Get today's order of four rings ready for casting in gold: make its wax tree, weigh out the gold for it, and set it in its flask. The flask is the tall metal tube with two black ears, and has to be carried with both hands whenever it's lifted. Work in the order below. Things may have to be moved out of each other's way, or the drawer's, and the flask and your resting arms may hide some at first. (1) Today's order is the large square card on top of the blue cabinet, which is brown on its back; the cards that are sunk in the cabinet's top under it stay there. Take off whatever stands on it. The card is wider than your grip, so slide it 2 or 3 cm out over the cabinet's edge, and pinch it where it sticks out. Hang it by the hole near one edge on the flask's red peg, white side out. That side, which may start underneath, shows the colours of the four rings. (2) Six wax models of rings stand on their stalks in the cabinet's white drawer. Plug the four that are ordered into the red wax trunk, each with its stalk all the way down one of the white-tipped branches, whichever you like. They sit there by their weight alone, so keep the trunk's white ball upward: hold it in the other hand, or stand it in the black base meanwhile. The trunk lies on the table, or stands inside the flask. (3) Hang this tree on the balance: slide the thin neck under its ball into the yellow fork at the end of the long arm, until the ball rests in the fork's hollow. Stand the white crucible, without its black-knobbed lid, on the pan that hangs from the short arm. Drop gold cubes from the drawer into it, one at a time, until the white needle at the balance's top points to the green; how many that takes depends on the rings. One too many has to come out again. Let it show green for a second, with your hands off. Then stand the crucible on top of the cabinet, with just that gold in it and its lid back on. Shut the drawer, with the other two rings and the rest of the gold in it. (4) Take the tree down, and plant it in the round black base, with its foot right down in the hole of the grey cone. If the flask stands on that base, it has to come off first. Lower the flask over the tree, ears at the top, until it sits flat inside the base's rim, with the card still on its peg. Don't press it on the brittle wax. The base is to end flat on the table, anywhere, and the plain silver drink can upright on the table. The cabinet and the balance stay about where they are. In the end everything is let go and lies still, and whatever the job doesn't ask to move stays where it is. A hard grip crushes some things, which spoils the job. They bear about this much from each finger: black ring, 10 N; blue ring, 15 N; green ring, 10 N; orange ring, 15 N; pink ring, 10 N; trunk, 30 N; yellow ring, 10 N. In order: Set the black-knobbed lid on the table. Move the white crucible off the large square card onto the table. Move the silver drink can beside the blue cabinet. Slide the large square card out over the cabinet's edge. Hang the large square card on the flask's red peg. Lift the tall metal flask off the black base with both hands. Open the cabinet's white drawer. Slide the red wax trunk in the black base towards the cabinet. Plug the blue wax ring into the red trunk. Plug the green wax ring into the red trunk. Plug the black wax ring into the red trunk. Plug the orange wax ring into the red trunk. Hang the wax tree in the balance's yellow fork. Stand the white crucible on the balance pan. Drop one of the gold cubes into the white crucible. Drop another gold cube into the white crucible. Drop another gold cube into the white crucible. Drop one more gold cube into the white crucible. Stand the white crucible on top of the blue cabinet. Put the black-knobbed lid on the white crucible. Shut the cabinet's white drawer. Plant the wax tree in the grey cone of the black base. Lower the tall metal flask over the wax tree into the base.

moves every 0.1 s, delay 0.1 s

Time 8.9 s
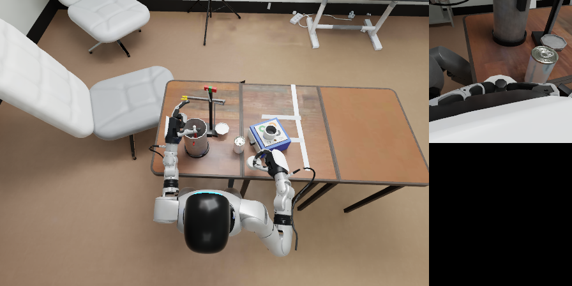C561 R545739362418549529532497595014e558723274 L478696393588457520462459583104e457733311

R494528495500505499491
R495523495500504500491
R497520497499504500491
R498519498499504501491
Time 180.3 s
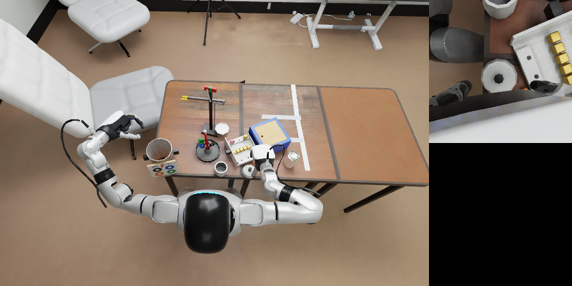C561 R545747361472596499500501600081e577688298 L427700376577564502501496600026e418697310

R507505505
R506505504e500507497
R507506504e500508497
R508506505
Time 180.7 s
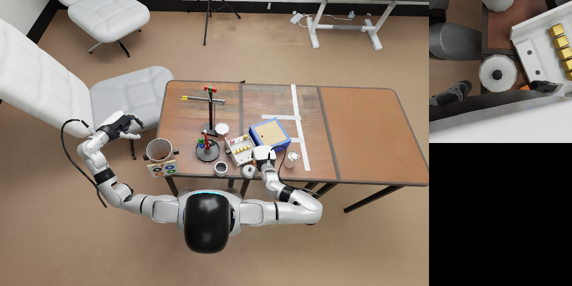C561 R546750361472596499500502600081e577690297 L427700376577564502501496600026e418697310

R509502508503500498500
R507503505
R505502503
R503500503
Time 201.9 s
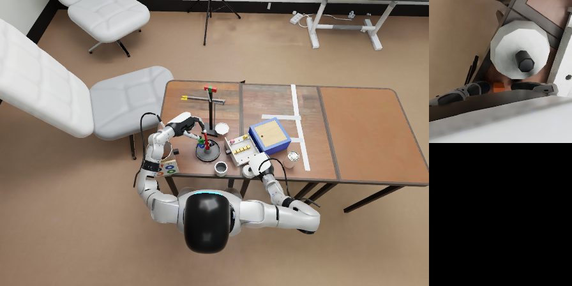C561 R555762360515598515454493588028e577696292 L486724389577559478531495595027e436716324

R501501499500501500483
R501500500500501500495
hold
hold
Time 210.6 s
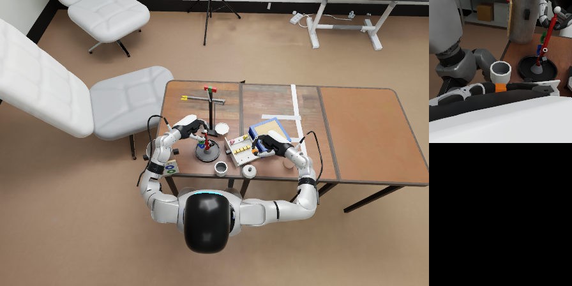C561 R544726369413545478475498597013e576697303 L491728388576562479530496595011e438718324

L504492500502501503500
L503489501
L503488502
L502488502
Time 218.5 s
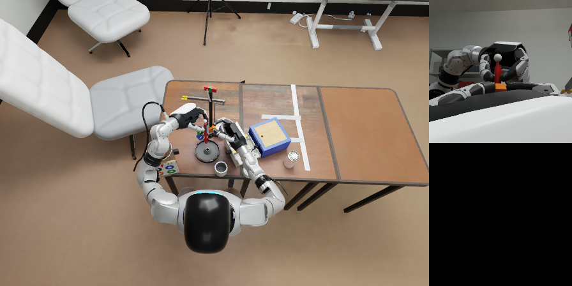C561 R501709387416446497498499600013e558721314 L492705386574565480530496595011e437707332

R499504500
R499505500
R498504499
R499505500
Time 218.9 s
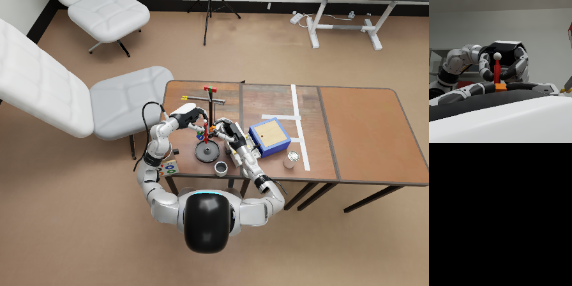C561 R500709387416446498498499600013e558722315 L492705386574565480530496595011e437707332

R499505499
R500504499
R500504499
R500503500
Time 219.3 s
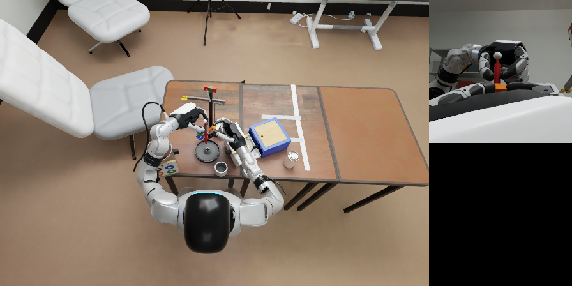C561 R500710387416446497498498600013e557722315 L491705386574565480530496595011e437707332

R500503500
R500503500
R500502500
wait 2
R499502500
R498502500
R497504500
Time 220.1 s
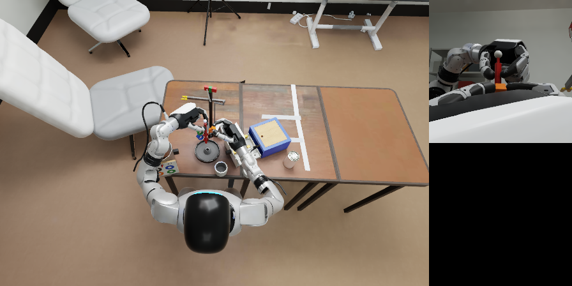C561 R500710387416446497498499600013e557722314 L491705386574565480530496595011e437707332

R497504500
R498504500
R498503500
hold
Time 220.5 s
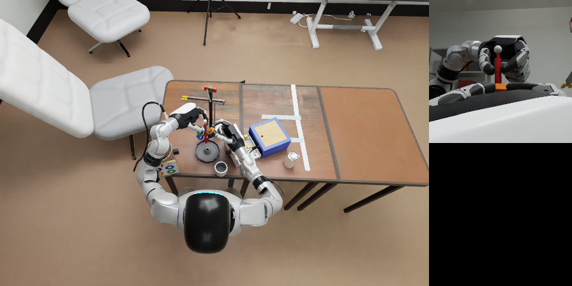C561 R499712387416446498498499600013e556723314 L491705386574565480530496595011e437707332

hold
hold
hold
R500500500500500500520
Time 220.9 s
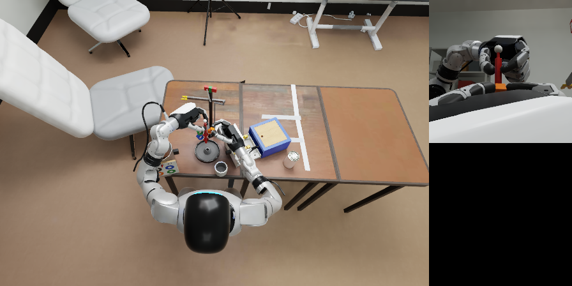C561 R499712387416446497498498600013e556723315 L491705386574565480530496595011e437707332

R500500500500500500520 L500499500
R509497500500500500509
R518494500
R525492498
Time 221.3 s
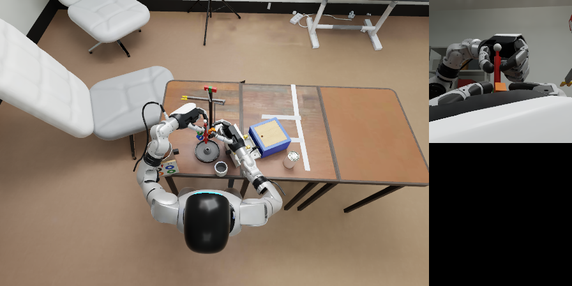C561 R500713387415447498498499600021e557723314 L491705386573565480530496595011e437707332

R530490497
R531492496 L489502507501496500500
R530493495 L477506514501493500500
R521495495503500499500 L467509519501490500500
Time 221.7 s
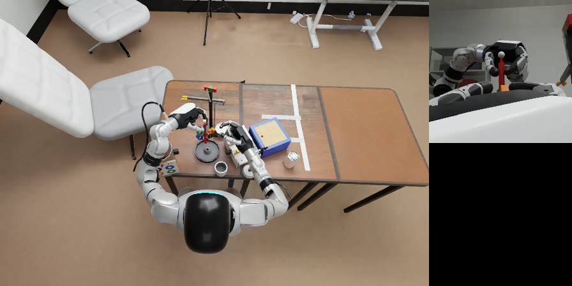C561 R509713385415448498498500600021e561721311 L490706387574565481528496596011e436707331

R515496497504501497500 L463510521501488499500
R508496498504501497500 L472507516501491500500
R504500497505500493515 L471507516501490500500
R502503495507500488515 L467508518501488500500
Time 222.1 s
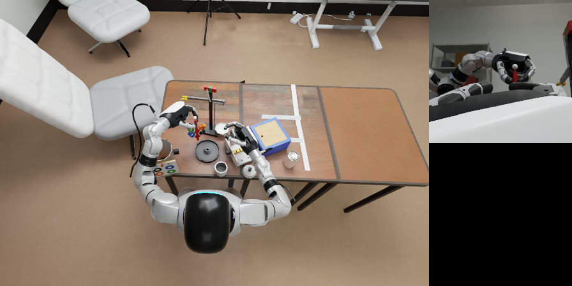C561 R513713384413451497497498600024e563720309 L480709393576564489518496598011e434708329

R502503496506500489510 L470507515501489501500
R500504494507500487505 L469507515501488501500
R498505493508499485500 L466508517501486501500
R498503494507498487500 L472507514500489500500
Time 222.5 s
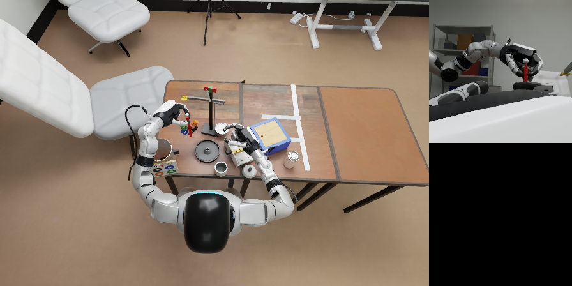C561 R513716382407465494496493600033e565718309 L471711399577563499505495600011e433709327

R498504494508498486517 L471507514500488501500
R498505493509498484517 L468507516500486501500
R497508491511496481510 L464508520501483501500
R498508492511496481505 L464508523500482501500
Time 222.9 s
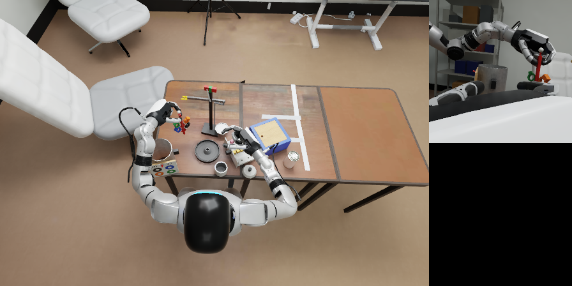C561 R512719380402482490492488599044e567716308 L463713403577563508493496600011e432709327

R498508491511494481517 L469507526500482501500
R499509492511494480517 L476506527500483501500
R498508491512493481510 L484505526500486502500
R499509491512493481505 L490504524500488502500
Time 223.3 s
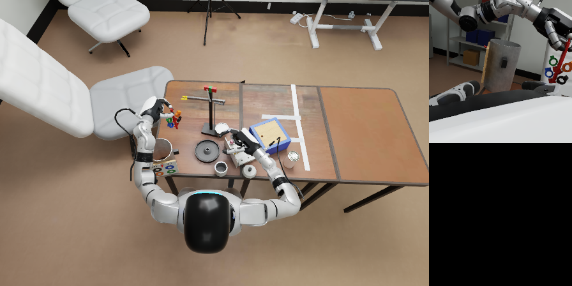C561 R511724376402508482481481596057e569712309 L453715412575562525472496596011e434708329

R499509491511492481519 L495504521499490502500
R499509491511491481518 L497503519499490503500
R499509492510490482511 L502502517499492503500
R499510491510489483505 L503502516500492503500
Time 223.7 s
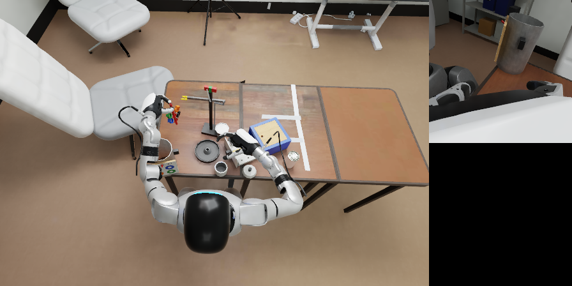C561 R509729372411536473463476590072e570709310 L451716421571561534458497591011e440706335

R500510492510489483500 L504500515500493504500
R502510493510489483500 L506499515500493504500
R502510493509488483500 L507499514500493504500
R502510493509487483500 L506498513501492505500
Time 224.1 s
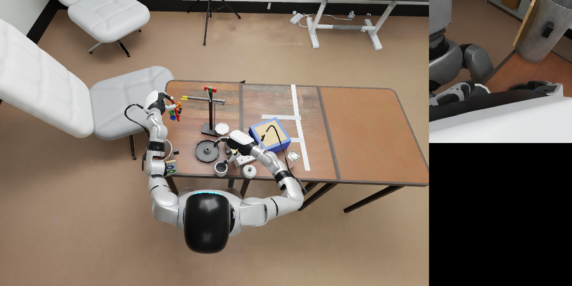C561 R508734369426557466445477580072e570707313 L453717426568561540450498587011e445704338

R503510493509487484500 L511496508501495505500
R502509493508487485500 L514495505501497505500
R502509493508486486500 L514493501501498505500
R502509494508486486500 L514491499502499505500
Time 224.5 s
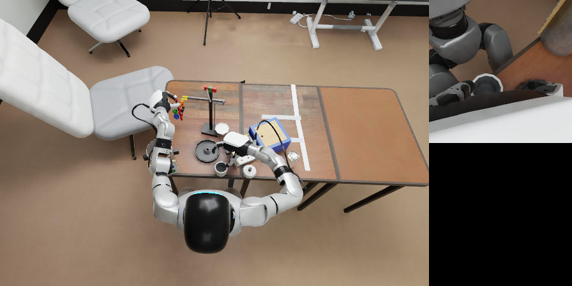C561 R508738365446574460428483567072e569705316 L457718428565562544445499583011e450703341

R503509495508486487500 L511490499502500505500
R504509495506487489500 L506491501502501506500
R503505497505490492500 L502495501502501505500
R504504499504492494500 L502495501502501505500
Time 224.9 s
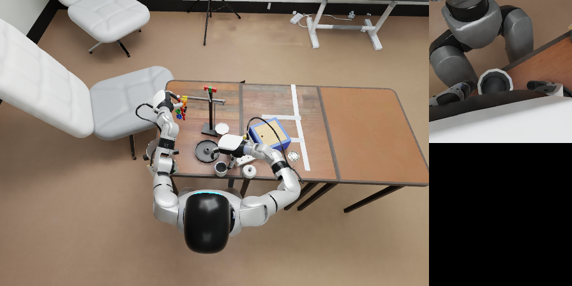C561 R508743362467585459415491552072e568703320 L460717428565562544444499583011e451703341

R504502500504493495500 L503494501502501505500
R504502500504493495500 L502495501502501505500
R503501500504494496500 L501496501501501504500
R503501501503494496500 L502496501501501503500
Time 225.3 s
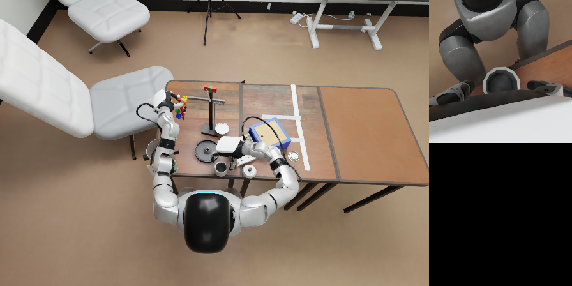C561 R510745361478589460409497542072e566703322 L460716428563563545444497583011e451703341

R501499502502496499500 L500497501
R501496503
R500495503
R499493504
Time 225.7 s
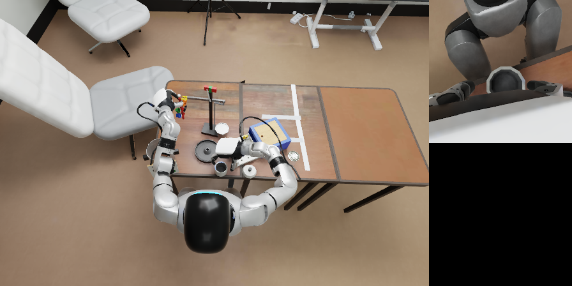C561 R510747360484590460407500537072e565703323 L460715428562564545445495583011e452702341

R499493504
R499493504
R498493503
R498494503
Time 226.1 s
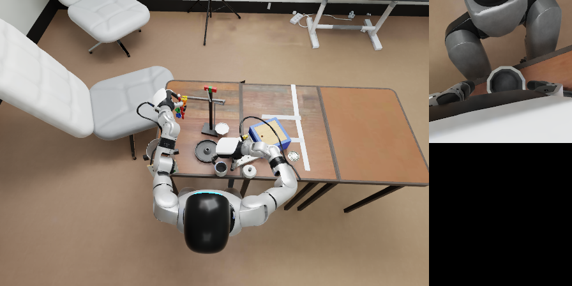C561 R511747360484590460407500537072e565703323 L460715428562564545445495583011e452702341

R499496502
R500498501
hold
hold
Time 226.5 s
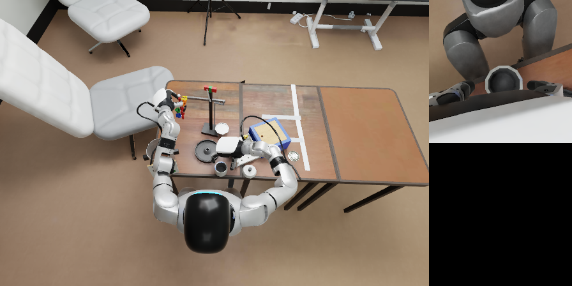C561 R510745361482590461407498538072e565702323 L460715428562564545445495583011e452702341

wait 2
L503500500
L506501500
L506501500
L504500500
L505499500
L507499499
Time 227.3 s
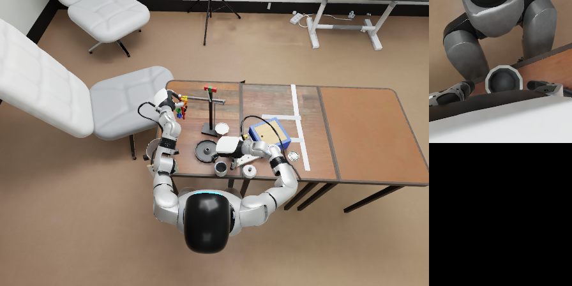C561 R510745361482590461407498538072e566702323 L461716428562564544445496584011e452702341

L509499499
L509498498
L510499498
L510499498
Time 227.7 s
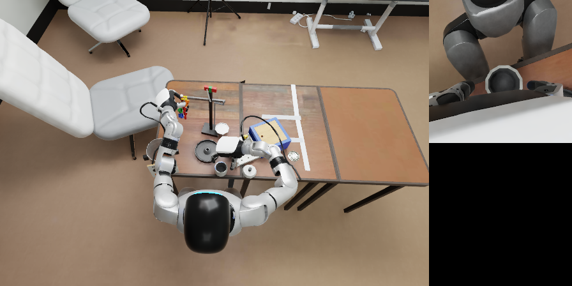C561 R510745361482590461407498538072e566702323 L464715428562564544445495584011e453703341

L509500498
L510499498
L507499499
L504500499
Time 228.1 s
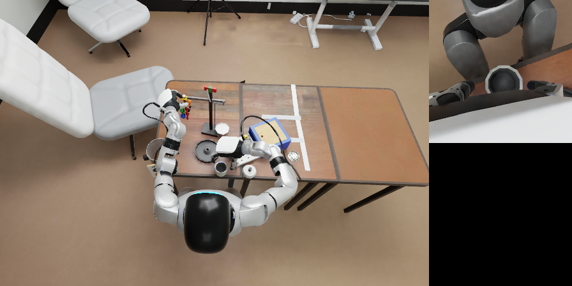C561 R510745361482590461407498538072e566702323 L466715427562564544445495584011e454703342

L502503500
L502504500
L501507500
L500510500
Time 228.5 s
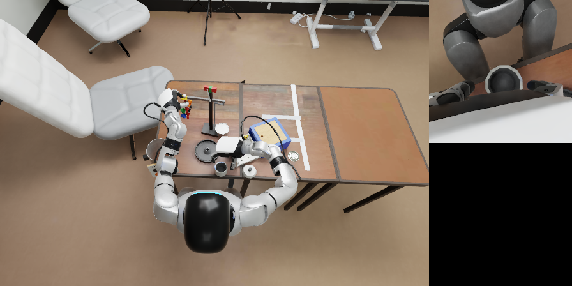C561 R510745361482590461407498538073e566702323 L467714427562564545445495583011e455703342

L501509500
L502506500
L501505499
L500505499
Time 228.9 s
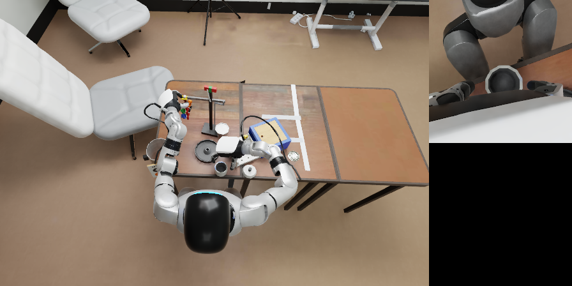C561 R510745361482590461407498538073e566702323 L467715427562564545445494584011e455704341

L501505499
L500503499
hold
hold
